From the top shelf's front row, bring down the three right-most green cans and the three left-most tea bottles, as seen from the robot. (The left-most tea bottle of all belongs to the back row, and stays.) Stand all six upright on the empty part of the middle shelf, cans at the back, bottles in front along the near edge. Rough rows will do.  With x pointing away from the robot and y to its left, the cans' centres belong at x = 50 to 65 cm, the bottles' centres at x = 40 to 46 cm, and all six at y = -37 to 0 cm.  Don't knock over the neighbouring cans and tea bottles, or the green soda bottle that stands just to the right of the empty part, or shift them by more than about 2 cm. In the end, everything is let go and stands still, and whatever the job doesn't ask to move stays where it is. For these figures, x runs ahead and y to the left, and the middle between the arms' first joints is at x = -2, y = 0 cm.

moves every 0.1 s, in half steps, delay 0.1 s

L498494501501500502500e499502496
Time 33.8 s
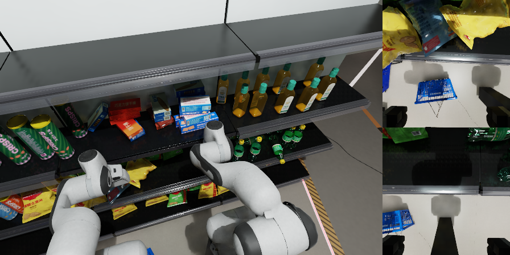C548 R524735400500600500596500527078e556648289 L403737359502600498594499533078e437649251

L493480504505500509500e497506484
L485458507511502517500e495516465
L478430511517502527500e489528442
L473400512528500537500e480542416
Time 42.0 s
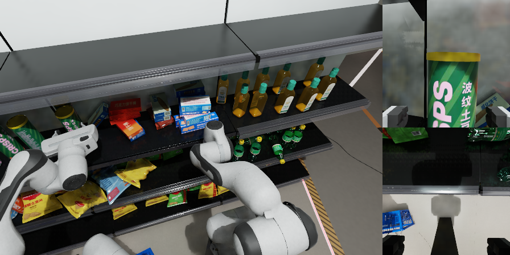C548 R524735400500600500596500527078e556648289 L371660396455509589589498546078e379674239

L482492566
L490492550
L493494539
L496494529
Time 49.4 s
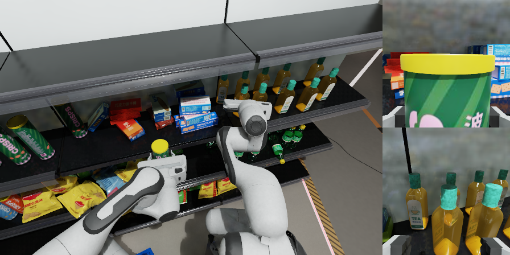C548 R561658435509541591599500489066e547653278 L468691382481512597598502519066e402654248

R503498523 L537562501509518498500
R504500520 L540572501509520498500
R502502519 L534558500509518498500
R501502517 L533562502509518498500
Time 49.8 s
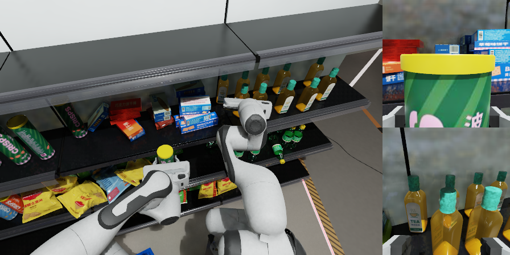C548 R562658436510541591599500488066e546652280 L471701383486512598599501514066e405651253

R501502514 L531564503509518498500
R501500507 L534574503509520498500
L528558503509516498500
L528562506509516498500
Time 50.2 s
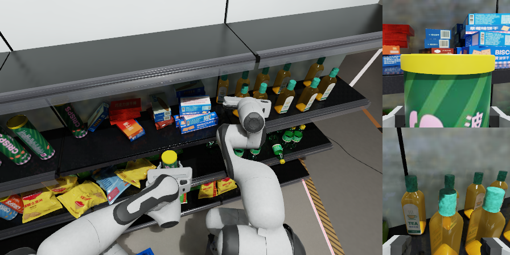C548 R562658439511541590599500487066e546651282 L475713383493513599600501507066e410647260

R501498494 L530562509509516498500
R501500494 L532572510510518497500
R501500494 L528556508510516497500
R501500494 L533560515510516497500
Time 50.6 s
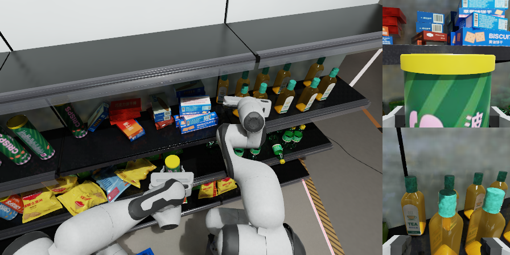C548 R562658439511541590599500487066e546651282 L477724385497513599600501502066e416644269

R501500494 L536560522510516497500e561484577
R501500494 L543564530510518497500
R501500494 L541548528509516495500
R501500494 L546548540507516496500
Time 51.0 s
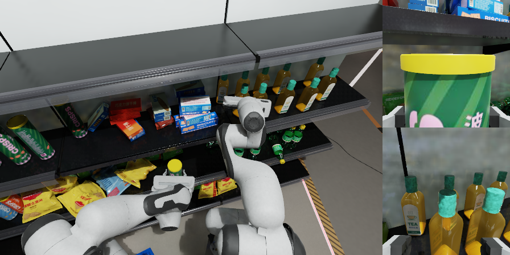C548 R562658439511541590599500487066e546651282 L479736387501513599600502498066e424642279

R501500494 L550546552509516495500
R501500494 L552550560510518497500
R501500494 L545538554509516495500
R501500494 L543536565507514496500
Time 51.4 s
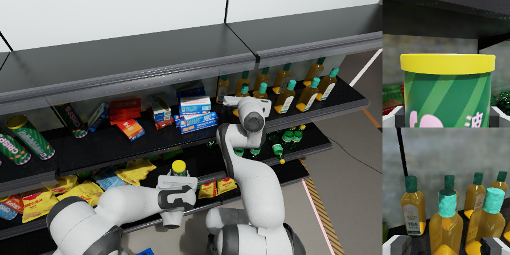C548 R562658439511541590599500487066e546651282 L484745393506513599600502494066e434643291

R501500494 L544530575509512495500
R499502496 L546526587509512495500
R499504496 L541516572509512495500
R497506497 L542512579509512495500
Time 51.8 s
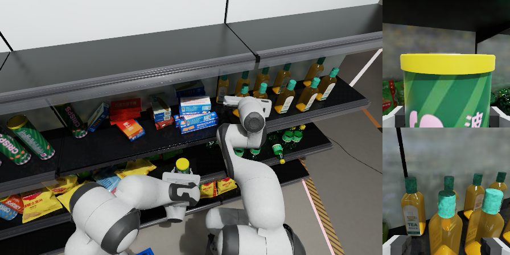C548 R562657438512541591599500487066e546651282 L488752402507513599600502492066e442646303

R497506497 L544504585509512495500
R499504498 L548500595511512494500
L541494581509510495500
L543492584509510495500
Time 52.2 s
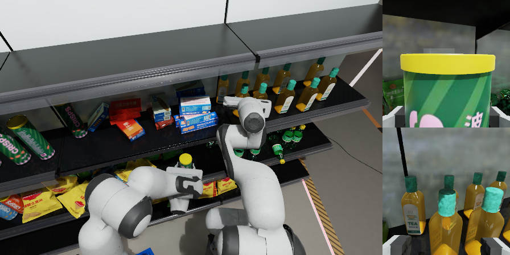C548 R562658438512541591599500487066e546651282 L492756414508512599600502492066e448650313

L544488588506510495500
L547484598506510495500
L542480582506510495500
L543480587507510496500
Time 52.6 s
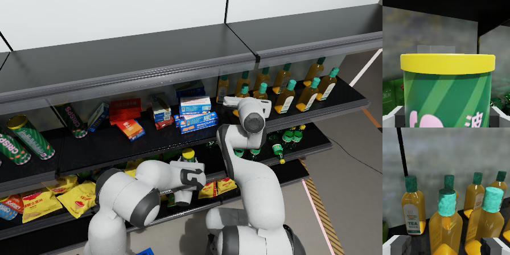C548 R562658438512541591599500487066e546651281 L495757424507512599600501493066e452654319

L544482588506510498500
L547482598507510499500
L543480584507510499500
L543482587508510501500
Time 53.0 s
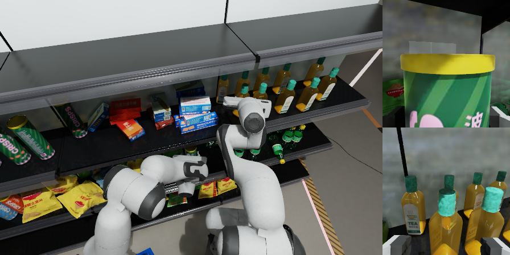C548 R562658438512541591599500487066e546651281 L498759436507512599600499493066e455659326

L544484588507510502500
L547484588507510502500
L542480577507510502500
L539484566508510504500
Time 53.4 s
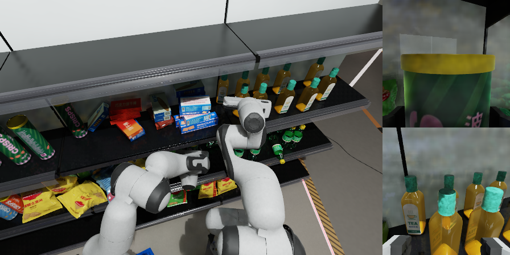C548 R562658438512541590599500487066e546651281 L501761446506512599600499494066e458665332

L536486556508510504500
L534486547508510504500
L534484542508510501500
L531478534508510501500
